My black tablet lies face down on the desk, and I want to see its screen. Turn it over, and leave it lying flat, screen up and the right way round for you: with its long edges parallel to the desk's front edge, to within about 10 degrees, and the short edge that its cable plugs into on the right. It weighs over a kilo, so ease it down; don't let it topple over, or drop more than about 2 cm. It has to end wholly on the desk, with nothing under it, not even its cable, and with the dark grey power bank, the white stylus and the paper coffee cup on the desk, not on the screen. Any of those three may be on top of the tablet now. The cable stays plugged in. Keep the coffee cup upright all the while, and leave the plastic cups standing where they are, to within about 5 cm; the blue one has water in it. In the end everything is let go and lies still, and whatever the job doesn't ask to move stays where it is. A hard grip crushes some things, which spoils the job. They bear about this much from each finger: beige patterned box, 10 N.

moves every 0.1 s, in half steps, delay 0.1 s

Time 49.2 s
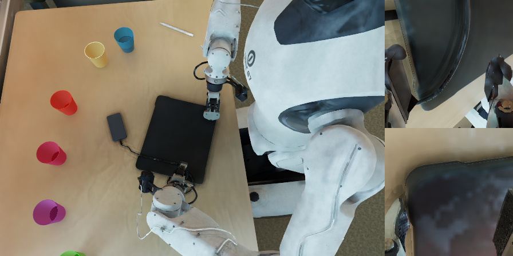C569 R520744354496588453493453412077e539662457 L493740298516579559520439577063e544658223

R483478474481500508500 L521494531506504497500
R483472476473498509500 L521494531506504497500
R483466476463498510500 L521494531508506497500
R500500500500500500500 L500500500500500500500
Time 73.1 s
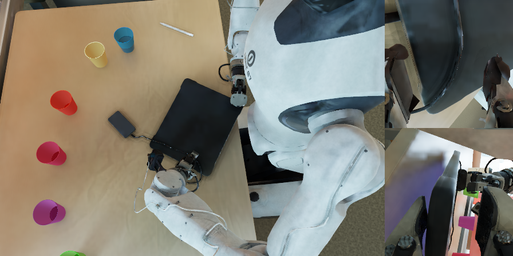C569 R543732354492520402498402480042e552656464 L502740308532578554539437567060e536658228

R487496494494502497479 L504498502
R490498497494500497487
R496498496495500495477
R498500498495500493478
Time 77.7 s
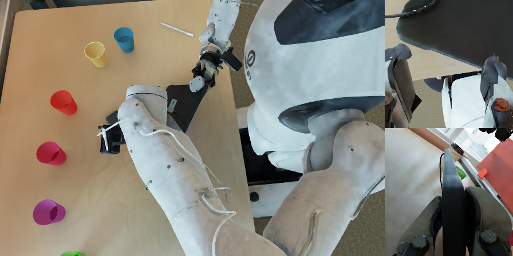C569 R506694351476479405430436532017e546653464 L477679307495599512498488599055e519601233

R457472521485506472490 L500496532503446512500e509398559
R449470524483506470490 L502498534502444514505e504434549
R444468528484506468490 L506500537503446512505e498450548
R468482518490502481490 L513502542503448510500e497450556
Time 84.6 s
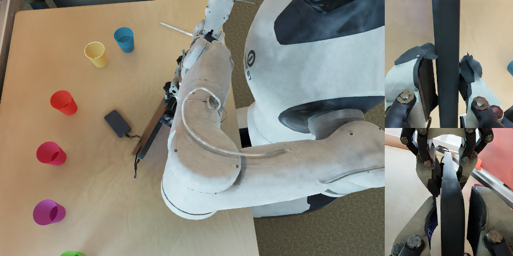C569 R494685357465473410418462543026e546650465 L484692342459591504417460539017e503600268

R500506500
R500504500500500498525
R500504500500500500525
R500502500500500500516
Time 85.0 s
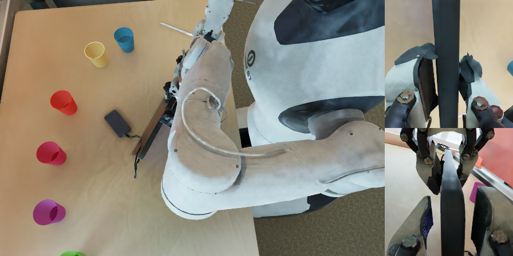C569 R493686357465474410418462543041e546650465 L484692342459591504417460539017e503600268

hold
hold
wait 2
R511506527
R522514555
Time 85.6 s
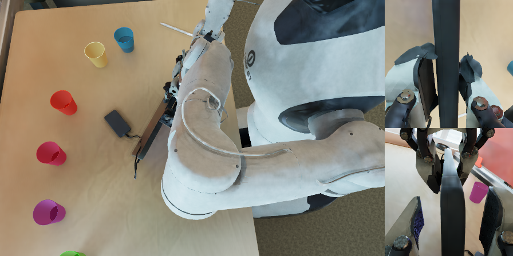C569 R494686358465473410418462543050e546649466 L484692342459591504417460539017e503600268

R518524552
R518522552502502498506
R521516563500502498506
R514516550
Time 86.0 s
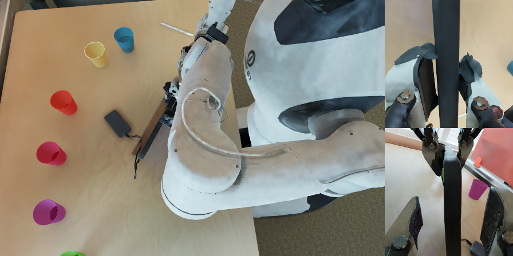C569 R498688369465472410418462543054e549644468 L484692342459591504417460539017e503600268

R512508550 L502500484500512498490
R515500562 L504500466502526496490
R513504558 L502500462500524496490e514506433
R511500558 L504496452498524496490e521506426
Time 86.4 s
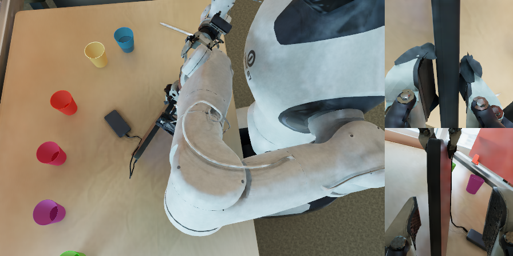C569 R501689380465473410418462544056e550639469 L485691340461591510421461547017e504599262

R500500500 L500500500500500500490
R500500500500500500500 L500500500500500500490
R504490502 L503504512498514500490
R499500510
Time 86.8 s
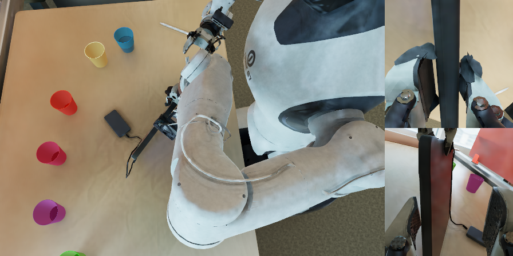C569 R502688383465472411418463544056e551637470 L485691339463592513424462553017e505601258

L498500504
hold
Le501492506
R501508508499498492500 L512494487498506496490
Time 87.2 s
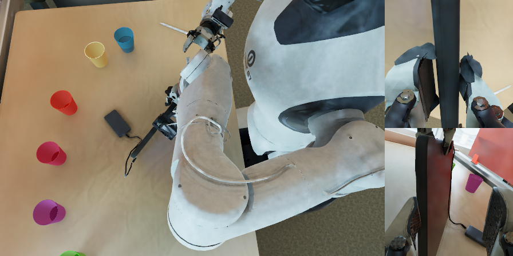C569 R502688383465472410418462544056e551636470 L485691339463592514425462554017e505600257

R504514517498494484500 L523490473499512492490
R506516519498492482500 L529490457499524492490e526500433
R506516521498492482500 L528492451501530494490e534506419
R506516521498492482500 L523494444500534496490
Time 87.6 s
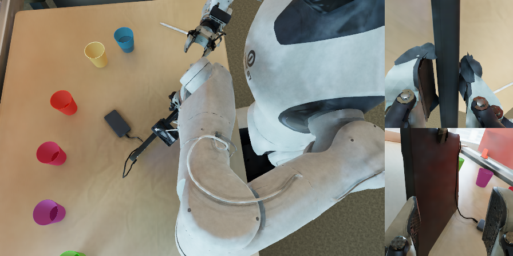C569 R503690386466474409413472540056e551636470 L489690333469594517431466564017e509599249

R506518521498492484500 L519496442500538498490
R504516517498494486500 L515496441498538498490
R505514513498494486500 L511496443498536498490
R505510511497496488500 L507496442498536498490
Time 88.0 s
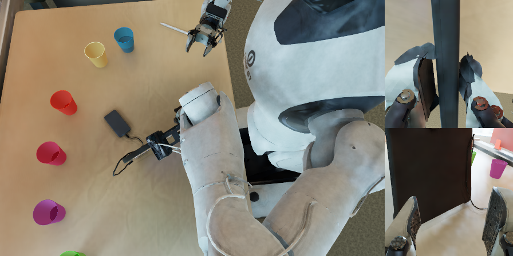C569 R504693390468477408408484536056e551636470 L493690321477594524451467581017e519601233

R505510511499496490500 L503496444496536498490e554492454
R503508508499496492500 L498496447494536497490e544474471
R503508506499496494500 L494496447494538499490
R504506504499498494500 L491496453492536499490
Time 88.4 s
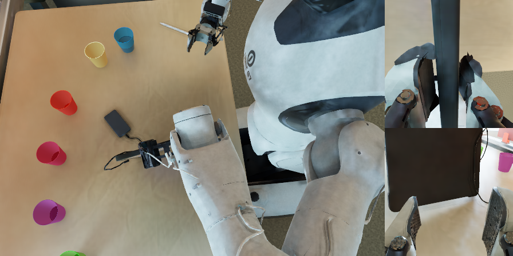C569 R505695392469478407406491533056e551637470 L493689310485595527477470593017e528600224

R504506504501498494500 L489494458490534501490e515452510
R501504506 L488494464488534503490e503444523
R501506506500498496500 L486494466484536502490
R504504504 L485492470483536504490
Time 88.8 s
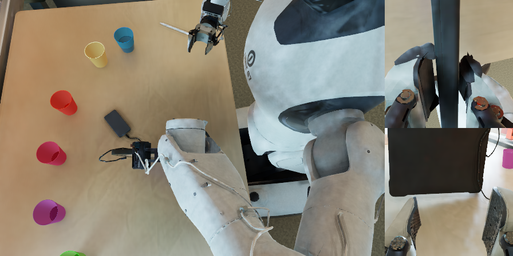C569 R505696393470478407405495532056e551637470 L492689302492597523503477597017e531593225

R502504504498498496500 L485494472485536504490
R502504502 L485494474487536507490
R502504502 L483494474487536507490
R502502502500498498500 L483494474487536509490
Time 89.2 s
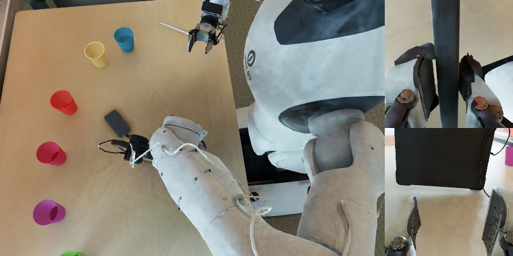C569 R505696393470479407405497531056e551637470 L490689296494599515530488595017e530587229

L483494474487536509490
R502502502 L485494476487536509490e502492504
R502502502500498498500 L484494478487534509490e502494502
L484494480489534511490
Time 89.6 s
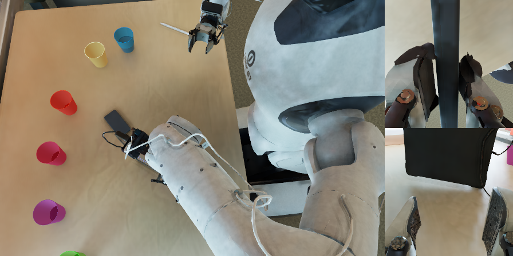C569 R506697394471479407405498530056e551637470 L487689291492599507555499584017e531584231

L482494478489536511490
L483496470489536511490
L484498468491538511490
R500500502 L484498464493536511490e523508476
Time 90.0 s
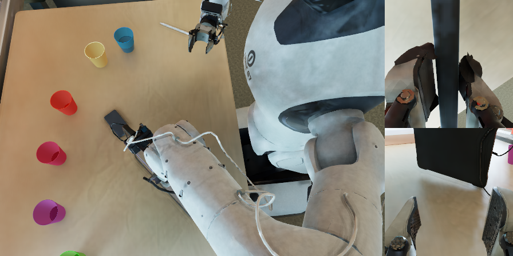C569 R506697394471479407405499530056e551637470 L484689285486599502575509565017e532583231

L482498462493536511490e526512471
L483500454495534511490
L484500448494534513490
L483502440494534513490
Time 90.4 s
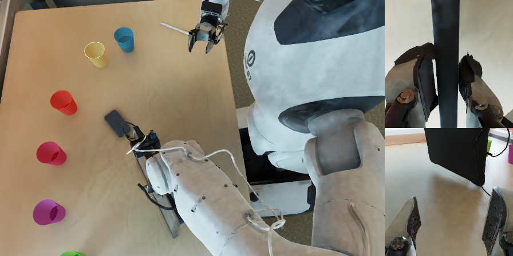C569 R506697394471479407405499530056e551637470 L481690276479598502589519541017e538585225

L484502434496534514490
L486502428496528514490
L486502428496524516490
L489500456499512510490e549544463
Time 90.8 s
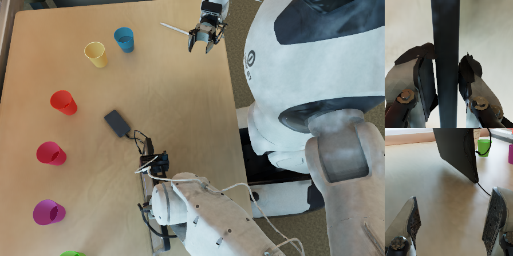C569 R506697394471479407404499530056e551637470 L478691262470595505594528516017e549591217

L497502457501508510490e557558462
L499502443498514516490
L509506439500510520490
L514508447499508522490
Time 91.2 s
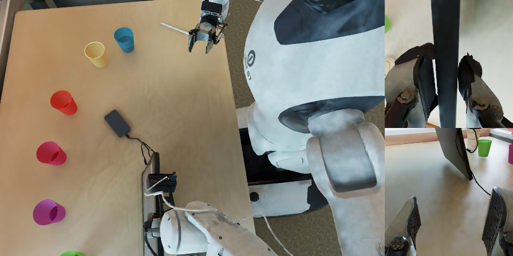C569 R506697394471479407404499530056e551637470 L478693250463593506593537506017e564607210

L526514467503504525490
L533518476506502531490
L548528482508498533490e646596573
L558538483506496531490e638512562
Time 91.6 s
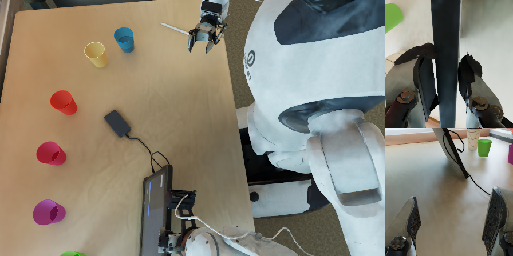C569 R506697394471479407404499530056e551637470 L484697243447584509585553501017e591644214

L542530487502496516490
L542536489500498516490
L544544489501498526490e576462539
L546542489502496516490e557464529
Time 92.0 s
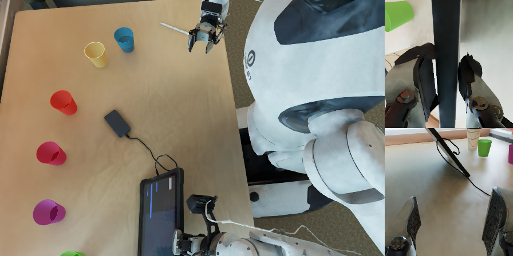C569 R506697394471479407404499530056e551637470 L492703242434574511575567502017e610645223

L500500500500500500490
L500500500500500500490
L468468502496504516483
L490488503501500506484
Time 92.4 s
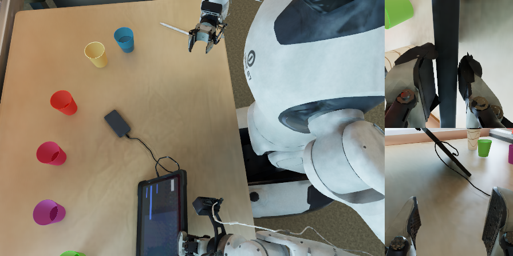C569 R506697394471479407404499530056e551637470 L493704241430571511571570502017e613642224

L491490505500500502484
L493490505500500502484
L493490505e502508504
L493492505
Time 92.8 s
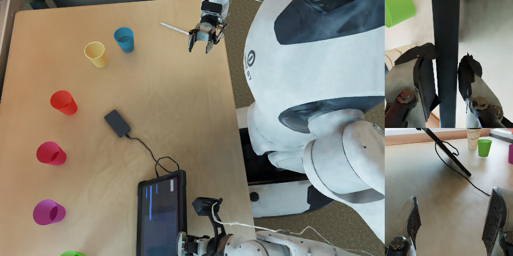C569 R506697394471479407404499530056e551637470 L493704241430571510571570503017e614642224

L493492505
L495492505
L495494505
L496494504
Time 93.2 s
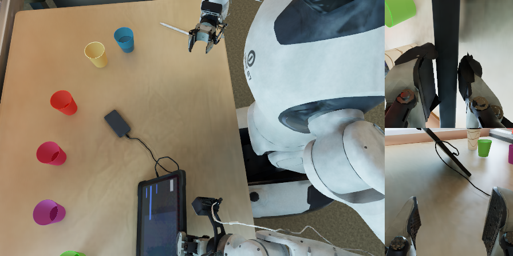C569 R506697394471479407404499530056e551637470 L492704241430570510571570503017e614643225

L498496504
L500498504
hold
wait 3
L514512500501500512490
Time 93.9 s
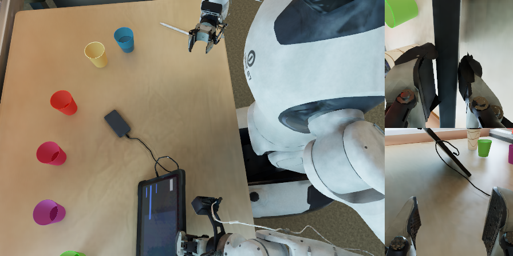C569 R506697394471479407404499530056e551637470 L492703241429570510570571503017e614643225

L529526497501500522490
L543542495502498520490
L543546493502496518490
L541546495502496518490
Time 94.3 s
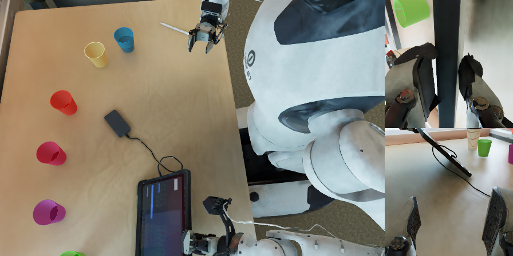C569 R506697394471479407404499530056e551637470 L496707242419558512558581502018e621641231

L539546494502496518490e518496518
L537548496500496518490e512502516
L537548496500498518490
L533548496500498516490
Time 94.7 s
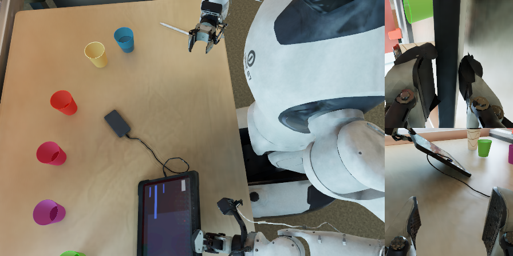C569 R506697394471479407404499530056e551637470 L503714242411544511545589503018e625642235

L527542497498496514490
L521536496499496512490
L513522495499498506490
L509518495500498504490
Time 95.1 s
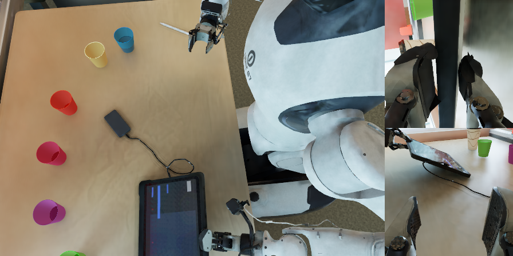C569 R506697394471479407404499530056e551637470 L507721243407534510535594503017e626646240

L509518495499498506490
L509520495499498506490
L509518495499498506490
L509518495499498506490
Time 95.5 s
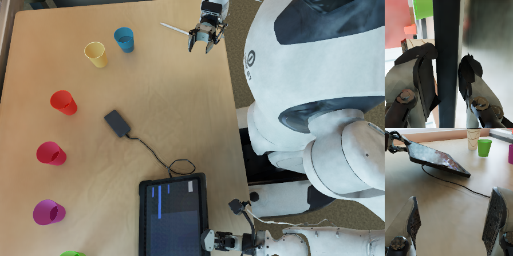C569 R506697394471479407404499530056e551637470 L508723243405530510530595503017e626649241

L509518495499498506490
L506516497
L504510496
L502506496
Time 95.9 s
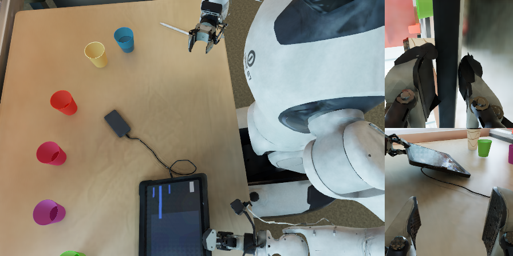C569 R506697394471479407404499530056e551637470 L509726243404526510526596503017e625652243

L503504494
L503504494
L503504494
L502504496
L502504496
L502502496
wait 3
L508516501500500502490
L516534502
